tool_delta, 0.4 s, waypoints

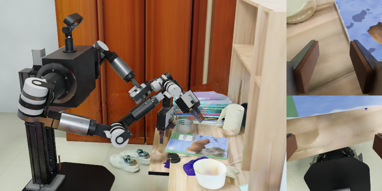R 109 816 1595, -4 100 1, -38 -1 -92, 74. L 314 756 1697, 60 71 -36, -51 0 -86, 30. Base. Camera 843, 0 34 94, 100 0 0

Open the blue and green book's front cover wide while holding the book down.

R502500512500500500500 L500500500500500500501 B500500500
